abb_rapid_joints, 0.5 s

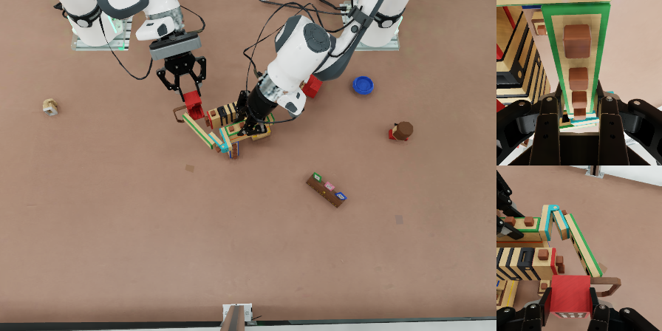R joints 20 -7 24 -145 -70 165 90, 393 -128 219, 60 22 -77, 34 -94 0, 45. L joints -36 20 -10 -118 -30 163 -128, 481 10 185, 19 -47 -86, 94 34 2, 32. Camera 885 16 1050, -32 2 -95, 1 100 2
T_ROB_R: MoveAbsJ [20.3,-7.1,24.0,-145.2,-69.9,165.5,89.7], vmax, fine, tool0;
T_ROB_R: g_MoveTo 44.7;
T_ROB_L: MoveAbsJ [-36.3,19.5,-10.1,-117.6,-30.1,162.8,-128.2], vmax, fine, tool0;
T_ROB_L: g_MoveTo 32.4;

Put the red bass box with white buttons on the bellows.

T_ROB_R: MoveAbsJ [19.9,-3.6,23.5,-142.1,-68.0,165.6,86.2], vmax, fine, tool0;
T_ROB_R: g_MoveTo 3.8;
T_ROB_L: MoveAbsJ [-36.2,19.2,-10.1,-117.9,-30.1,162.8,-128.2], vmax, fine, tool0;
T_ROB_L: g_MoveTo 0.0;
